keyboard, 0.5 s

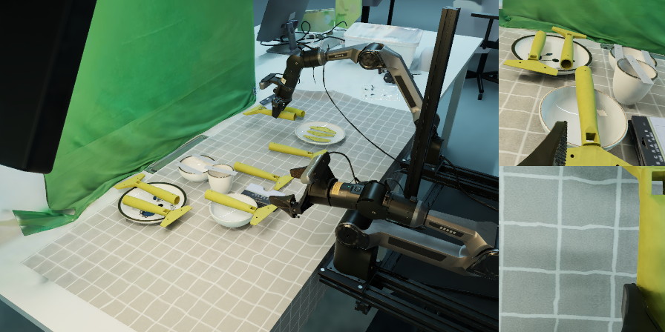R 101 685 1524, -27 95 17, 48 -2 88, 26. L 86 597 898, -81 21 55, 52 -17 84, 99. Camera 746, 0 52 86, 100 0 0

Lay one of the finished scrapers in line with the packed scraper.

R> a1 f18 w40 q2 x11
